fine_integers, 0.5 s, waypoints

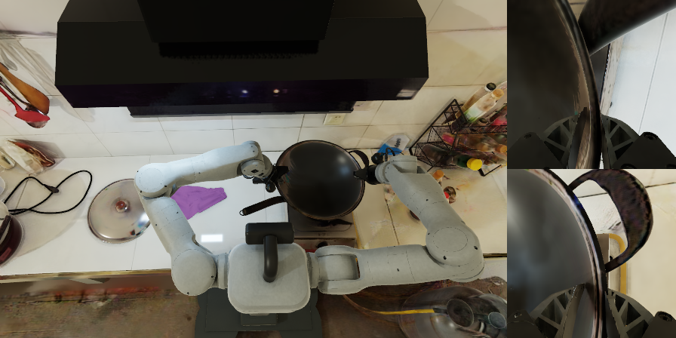R 400 -397 256, 40 21 -89, 1 -97 -22, 21. L 364 -75 256, 6 -46 -88, -14 87 -47, 14. Camera -131 46 1276, 48 -1 -87, -1 -100 1
40027,-39731,25594,-28560,579,-5965,2066,36444,-7529,25557,-2367,30154,-7496,1439

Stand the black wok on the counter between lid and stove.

41109,-34348,30038,-28557,400,-6320,0,37382,-2051,29865,-2420,30005,-7552,0
